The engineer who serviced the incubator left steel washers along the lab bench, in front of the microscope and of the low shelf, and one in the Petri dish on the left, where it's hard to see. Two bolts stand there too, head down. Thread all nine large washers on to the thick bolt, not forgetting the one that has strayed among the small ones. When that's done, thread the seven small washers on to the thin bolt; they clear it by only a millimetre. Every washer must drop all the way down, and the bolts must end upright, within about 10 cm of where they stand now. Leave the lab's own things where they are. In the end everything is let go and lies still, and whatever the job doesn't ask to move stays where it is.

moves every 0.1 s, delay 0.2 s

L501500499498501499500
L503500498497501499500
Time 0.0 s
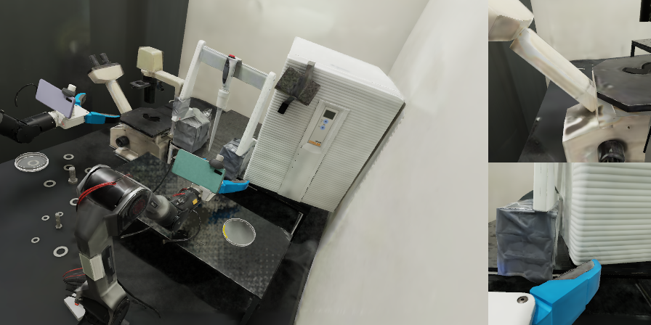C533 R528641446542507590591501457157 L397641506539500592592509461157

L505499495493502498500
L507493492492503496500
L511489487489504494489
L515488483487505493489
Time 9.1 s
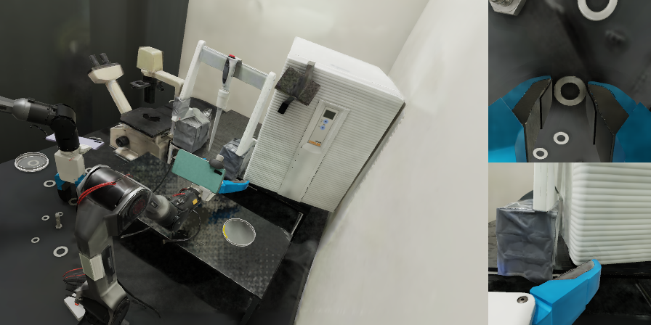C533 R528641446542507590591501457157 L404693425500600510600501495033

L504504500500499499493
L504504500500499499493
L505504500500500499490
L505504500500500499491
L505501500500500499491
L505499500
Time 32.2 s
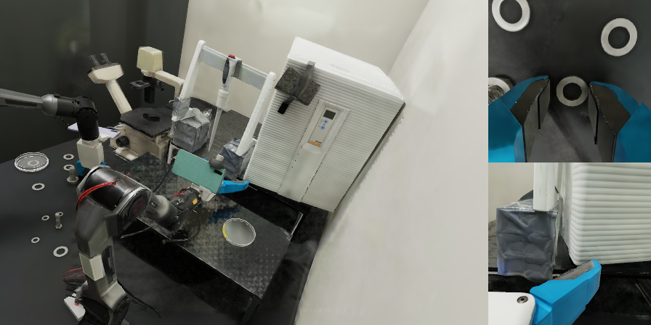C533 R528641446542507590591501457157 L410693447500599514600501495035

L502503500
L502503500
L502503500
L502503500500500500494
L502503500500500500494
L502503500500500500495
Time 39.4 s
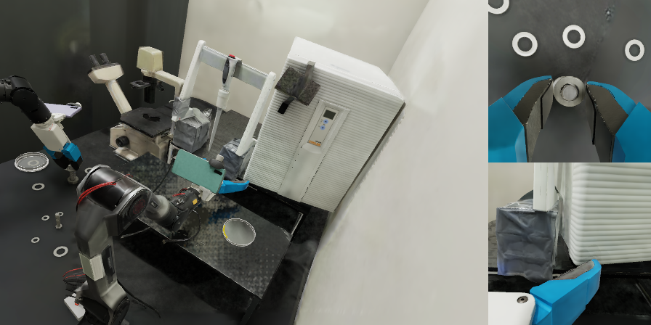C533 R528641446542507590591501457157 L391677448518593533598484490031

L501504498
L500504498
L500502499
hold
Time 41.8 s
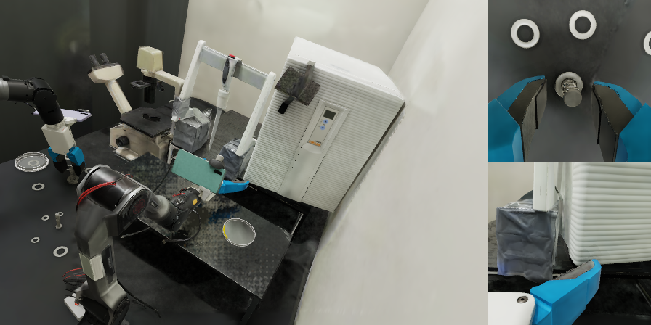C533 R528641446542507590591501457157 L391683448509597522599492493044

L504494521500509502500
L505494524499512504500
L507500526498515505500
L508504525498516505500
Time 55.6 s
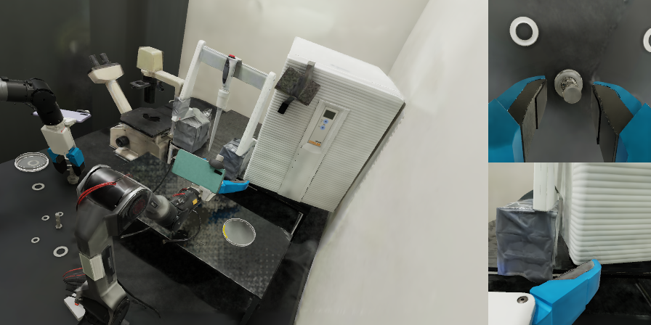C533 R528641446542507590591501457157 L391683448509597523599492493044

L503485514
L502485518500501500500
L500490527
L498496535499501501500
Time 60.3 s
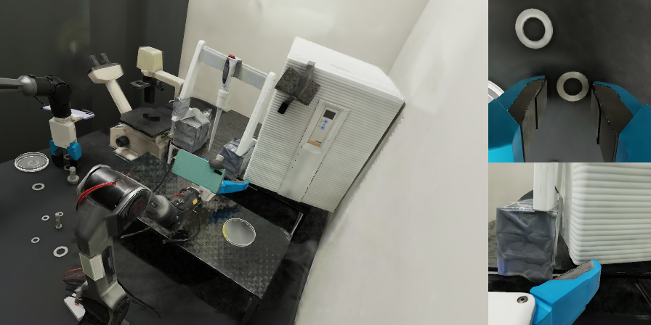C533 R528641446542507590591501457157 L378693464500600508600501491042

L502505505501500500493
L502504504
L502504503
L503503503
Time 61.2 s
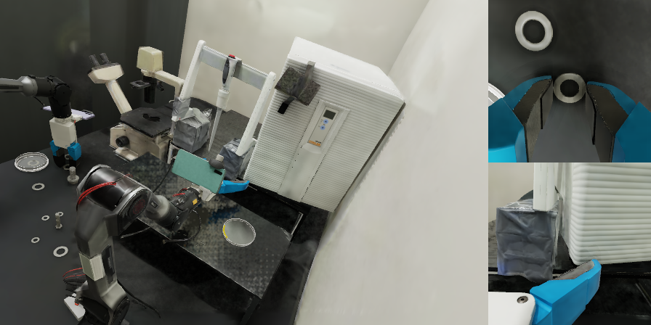C533 R528641446542507590591501457157 L378693465500600509600501492032

L502503502
L502503502500500500490
L502503501
L502503501
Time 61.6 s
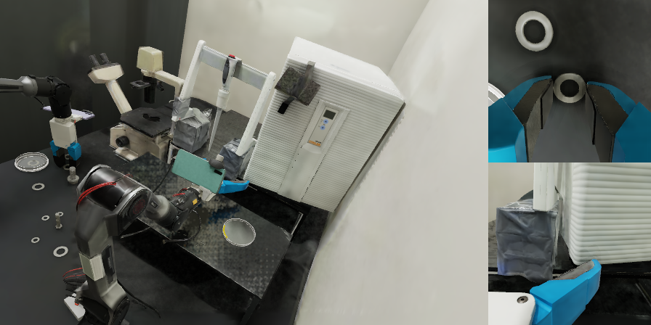C533 R528641446542507590591501457157 L378693465500600509600501492031

L502503501
L502503501
L502500501
L502498501
L502494501501500499490
L501490501
L500480498504501497490
L500470496506500495490
L498458486510500492490
L495449478513500490490
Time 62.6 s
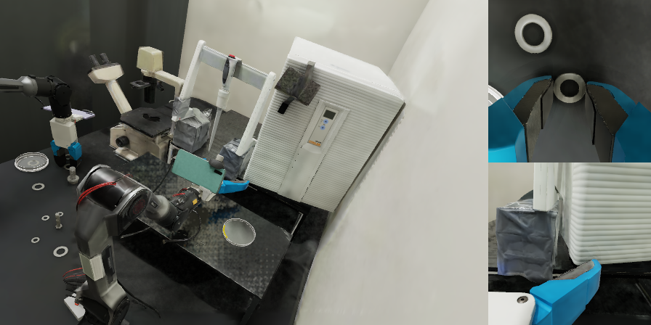C533 R528641446542507590591501457157 L379691466501599511600499492031

L494450466515500488490
L495453457517501487490
L500465455515501488490
L503475460513500489490
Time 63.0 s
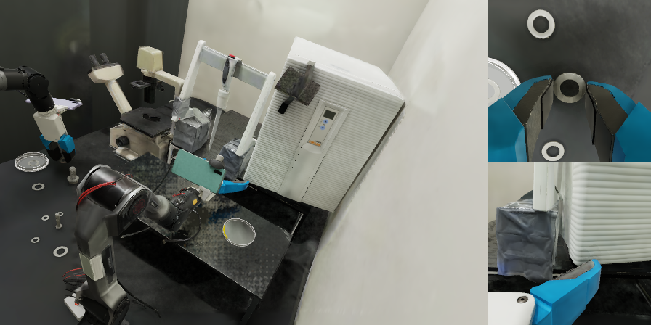C533 R528641446542507590591501457157 L378680459511596524599491492031

L505483468510500491490
L502487478508500494490
L502489484507500496490
L502491487506499496490
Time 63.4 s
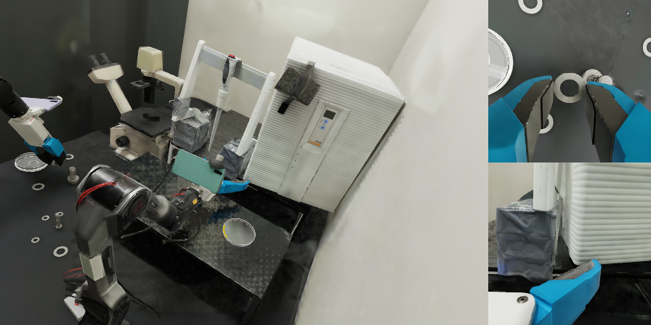C533 R528641446542507590591501457157 L380674446522591536598481489031

L502492489505499497490
L502492490504499497490
L501492491504500498490
L499492494504500498490
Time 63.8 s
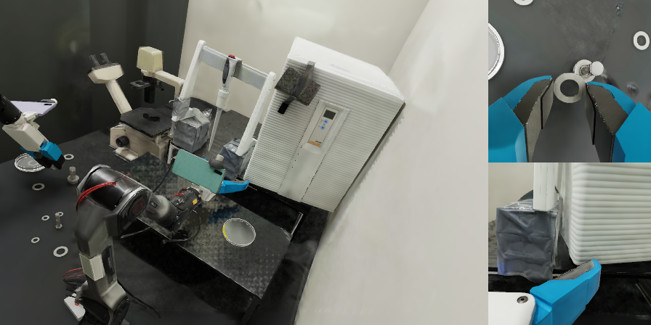C533 R528641446542507590591501457157 L381674442525588540597478488031

L499493495503499498490
L500493495503499499490
L501493495503499499490
L499492497
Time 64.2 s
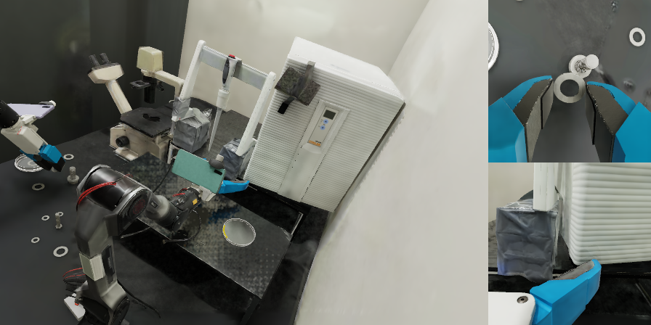C533 R528641446542507590591501457157 L383675439526587541597477488031

L497492499
L496492500
L495492500
L495492500
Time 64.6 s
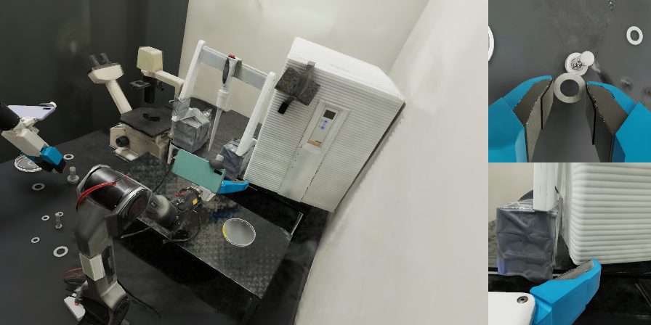C533 R528641446542507590591501457157 L384675439526587542597477488031

L496492500
L496494500
L496496499
L497498498
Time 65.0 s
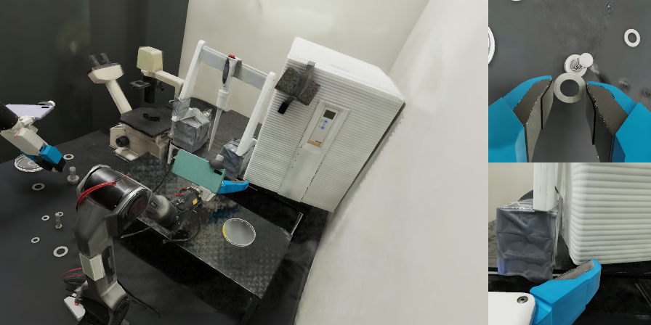C533 R528641446542507590591501457157 L384673439527586544596476488031

L498499498
hold
hold
L501498501
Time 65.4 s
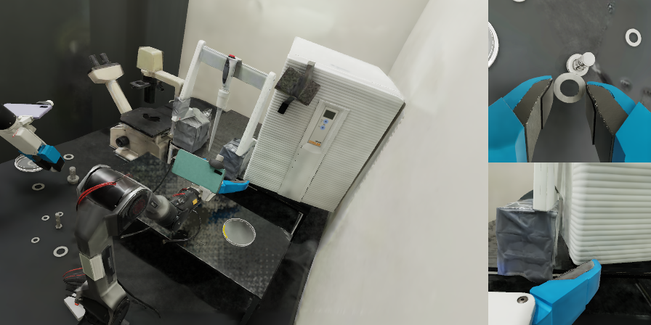C533 R528641446542507590591501457157 L383673438526586544597477488031

L501498501
hold
hold
hold
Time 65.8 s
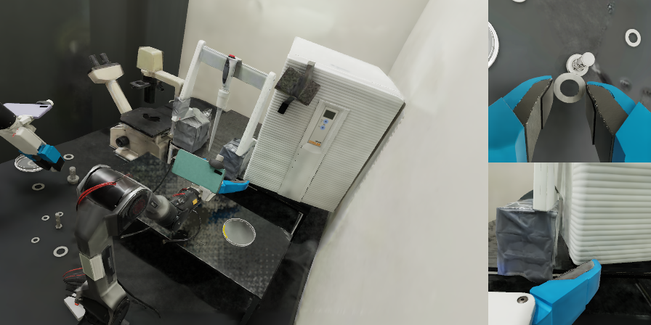C533 R528641446542507590591501457157 L383673439526586544597477488031

hold
L506502506
L512503511
L516505515
L519506517
L515505514
L513505513
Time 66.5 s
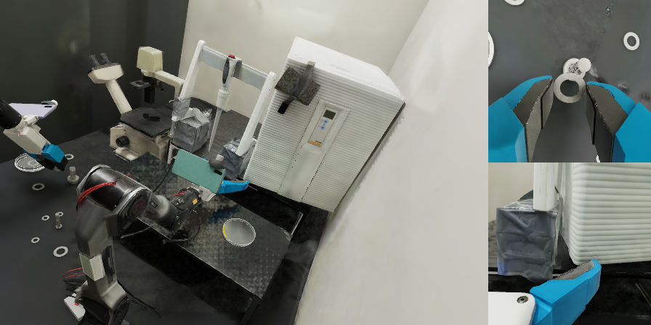C533 R528641446542507590591501457157 L385674441525586543597477489031

L511505512
L510505510
L508505510
L507505510
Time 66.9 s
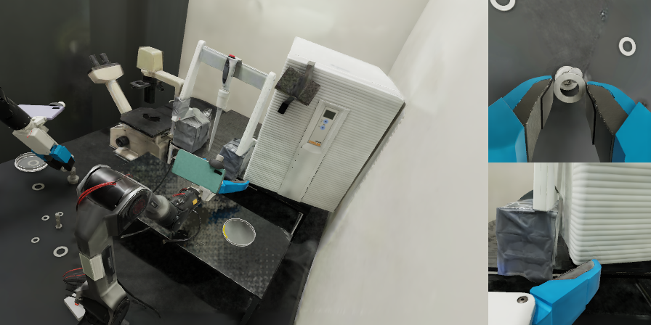C533 R528641446542507590591501457157 L389675444526586543597477488031

L506505509
L506505508
L505506506497500502490
L503507505493500505490
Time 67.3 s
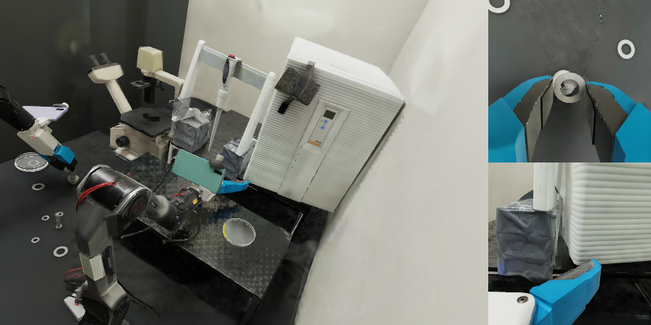C533 R528641446542507590591501457157 L391676445526586543597477488031

L502508503488500509490
L499510499483500512490
L499510497487500510490
L499508496492500506490
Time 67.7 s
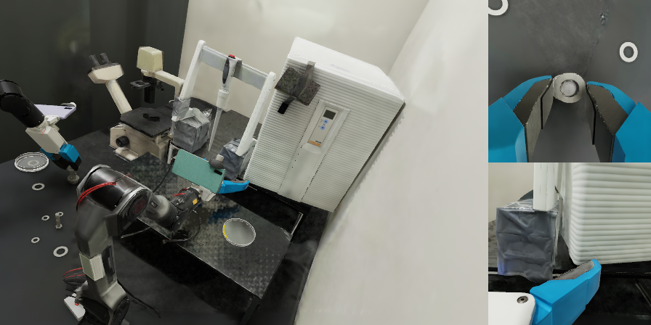C533 R528641446542507590591501457157 L392677448519592535598483491031

L498507497496500502490
L499505497
L500505498
L500505498
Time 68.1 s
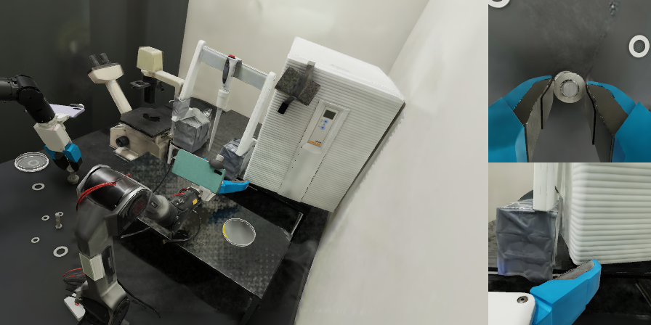C533 R528641446542507590591501457157 L391678447515594530599487492031

L500504499
L499503499
hold
hold
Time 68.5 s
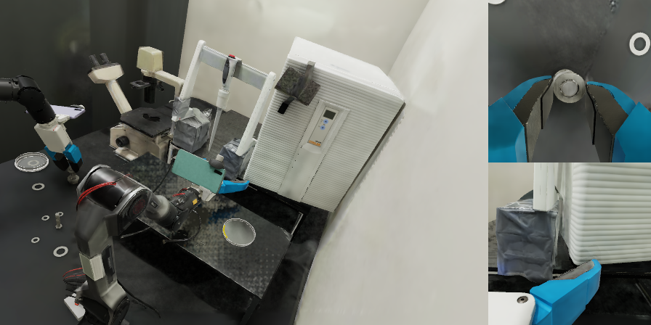C533 R528641446542507590591501457157 L392678447515595529599487491031

hold
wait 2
L500502500496500503490
L500503500493500506490
L500504500494500505490
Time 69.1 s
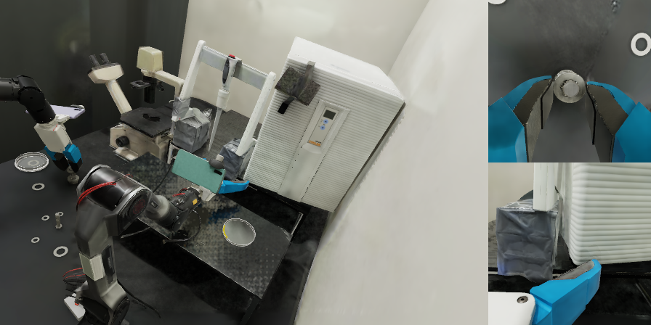C533 R528641446542507590591501457157 L391679447514595528599487492031

L499504499497500503490
L499507499
L499509499
L499511499
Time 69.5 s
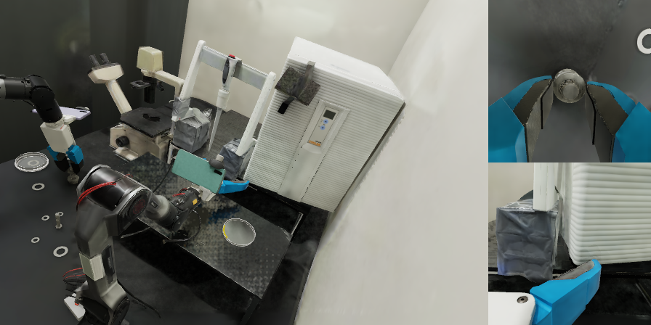C533 R528641446542507590591501457157 L392680447510597523599491492031

L500510500
L500507501500500500514
L500505501
L500503501500500500510
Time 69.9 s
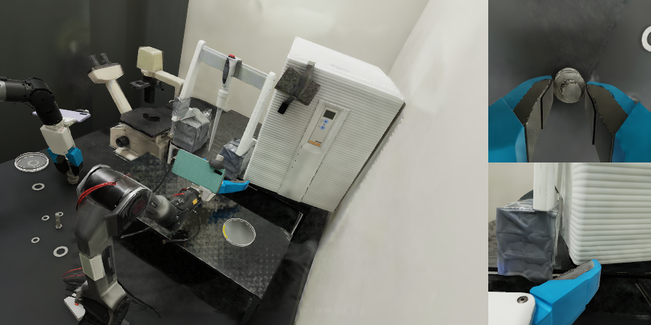C533 R528641446542507590591501457157 L391683447510597523599492492034

L501502500
L501500498
L500499497
L500497492
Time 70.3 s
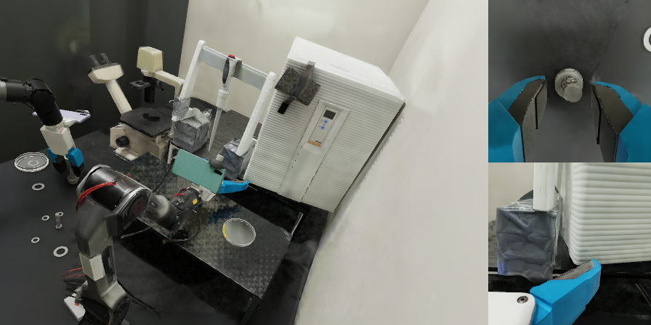C533 R528641446542507590591501457157 L391683447510597523599492492044

L499494487
L497491480
L494488476
L488488468501500499500
L483489462502500498500
L485493471
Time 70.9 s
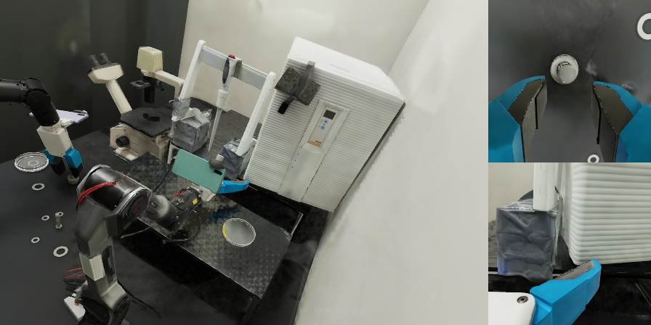C533 R528641446542507590591501457157 L392680440512597523599490491044

L479500473500500500500
L474505474499500502500
L473506474
L470512485497501504500
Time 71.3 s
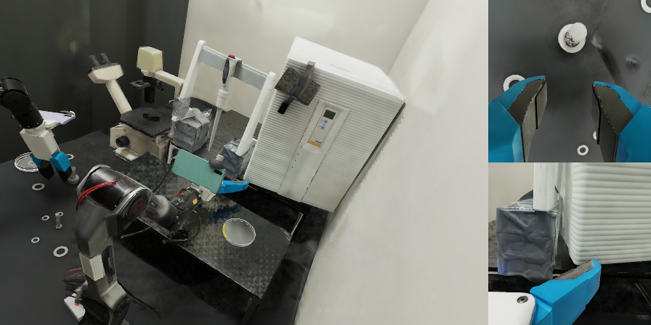C533 R528641446542507590591501457157 L386679431513596523599489491044

L470515497496501505500
L472516503495501505500
L480512503497501504500
L486511505496501504500
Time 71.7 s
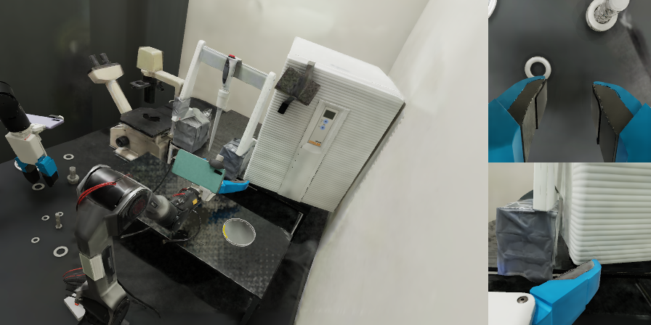C533 R528641446542507590591501457157 L377683428509598520599493491044

L490510506494501504500
L492509507494501504500
L495505508496501503500
L496503507497501502500
